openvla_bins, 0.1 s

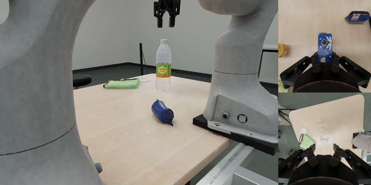R 109 -281 814, 1 95 30, 54 25 -80, 66. L -416 90 417, 32 79 52, 63 23 -74, 47. Camera 256, -1 -96 -29

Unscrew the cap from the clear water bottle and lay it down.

128 128 128 128 128 128 199 128 128 128 128 128 128 142
